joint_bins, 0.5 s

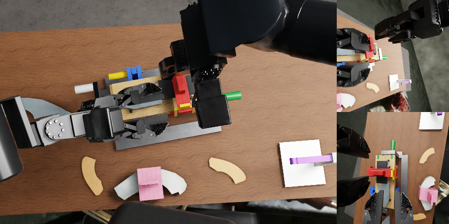R joints -131 -28 126 -106 -4 -28 58, 410 -58 460, 11 2 -99, -14 99 0, 48. L joints 90 110 80 -143 59 26 -9, 339 6 450, 24 -79 -56, -96 -13 -24, 29. Camera 163 0 1266, 20 -1 -98, -6 -100 0

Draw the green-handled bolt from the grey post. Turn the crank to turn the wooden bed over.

119 104 136 122 138 111 128 153 128 128 128 128 128 128 128 92
